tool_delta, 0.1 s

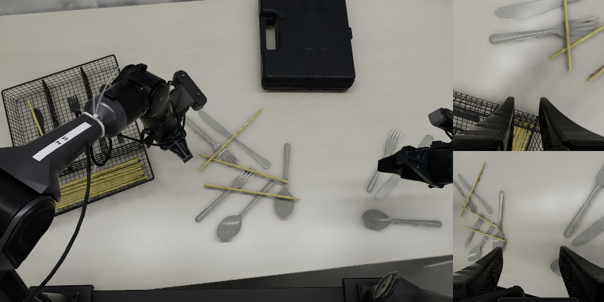R 325 704 245, -50 84 23, 85 52 -3, 59. L -100 749 326, 6 99 10, 60 4 -80, 25. Camera 849, 2 93 37, 100 -2 0

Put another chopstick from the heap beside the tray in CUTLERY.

R500500500500500500501 L542516501499504493501
